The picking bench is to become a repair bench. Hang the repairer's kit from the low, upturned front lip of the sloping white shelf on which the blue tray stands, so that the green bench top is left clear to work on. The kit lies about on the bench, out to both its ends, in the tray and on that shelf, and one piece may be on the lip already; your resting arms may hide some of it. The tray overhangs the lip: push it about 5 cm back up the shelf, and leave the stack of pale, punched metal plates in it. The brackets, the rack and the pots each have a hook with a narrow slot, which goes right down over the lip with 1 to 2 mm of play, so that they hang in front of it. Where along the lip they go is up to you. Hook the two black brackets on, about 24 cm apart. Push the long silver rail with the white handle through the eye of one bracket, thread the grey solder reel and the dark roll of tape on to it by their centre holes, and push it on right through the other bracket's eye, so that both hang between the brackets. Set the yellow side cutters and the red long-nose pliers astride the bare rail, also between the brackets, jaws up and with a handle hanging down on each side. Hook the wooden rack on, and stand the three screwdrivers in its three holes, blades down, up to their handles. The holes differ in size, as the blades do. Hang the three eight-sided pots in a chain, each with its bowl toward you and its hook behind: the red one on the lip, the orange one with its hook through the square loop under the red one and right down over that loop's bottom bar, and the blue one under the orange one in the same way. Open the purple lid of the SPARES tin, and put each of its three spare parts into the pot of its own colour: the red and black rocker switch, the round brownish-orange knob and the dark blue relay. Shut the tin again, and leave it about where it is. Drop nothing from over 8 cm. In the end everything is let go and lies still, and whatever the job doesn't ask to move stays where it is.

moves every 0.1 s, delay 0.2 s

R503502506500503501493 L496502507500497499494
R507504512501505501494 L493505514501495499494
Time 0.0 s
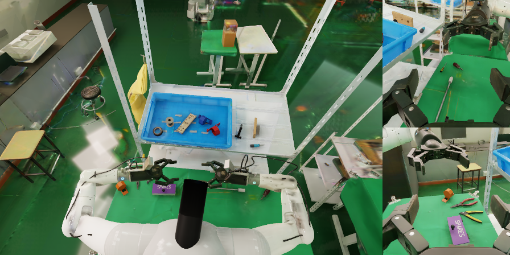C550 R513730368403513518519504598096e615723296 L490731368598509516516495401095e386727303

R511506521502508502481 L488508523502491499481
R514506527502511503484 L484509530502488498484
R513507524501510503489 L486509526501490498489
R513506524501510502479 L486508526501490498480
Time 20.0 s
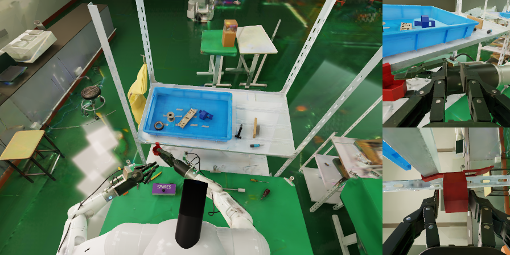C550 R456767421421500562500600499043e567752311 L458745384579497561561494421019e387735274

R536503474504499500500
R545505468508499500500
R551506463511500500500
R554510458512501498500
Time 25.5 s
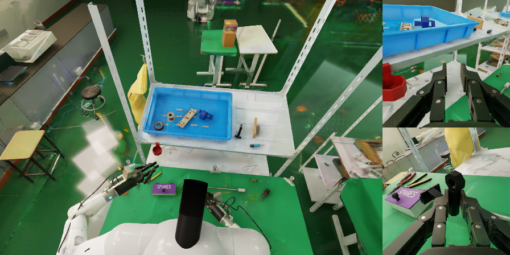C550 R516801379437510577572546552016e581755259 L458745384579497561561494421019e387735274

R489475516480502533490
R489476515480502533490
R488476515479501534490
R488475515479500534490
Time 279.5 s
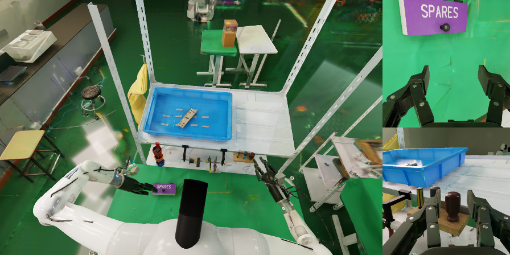C550 R600740395462487592593496537038e621717271 L451786362559580510580440502069e377689306

L503497501
L503497501
L503497501
L503497502
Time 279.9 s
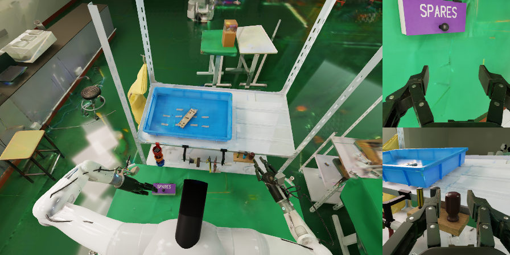C550 R600740395462487592593496537038e621717271 L451786362559580510580441502069e377688306

L503497502
L503497501
L503497501
L503497502
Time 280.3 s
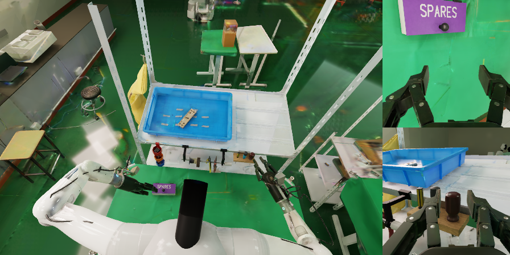C550 R600740395462487592593496537038e621717271 L451786362559580510580441502069e377688306

L503497502
L503497502
L503497501
L503497501
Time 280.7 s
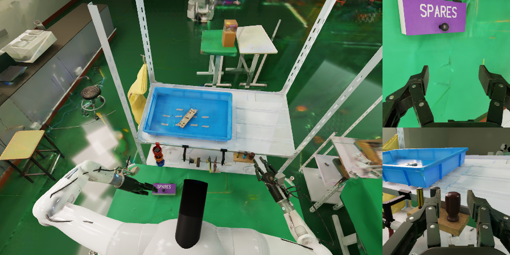C550 R600740395462487592593496537038e621717271 L451786362559580510580441502069e377688306

L503497501
L502497502
L502497502
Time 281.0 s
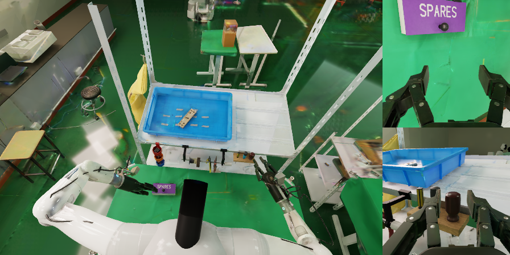C550 R600740395462487592593496537038e621717271 L451786362559580510580440501069e377688306

L502497502
L502497501
L502497501
L502498501
L502498501
L502498501
L502499501
L502498501
done
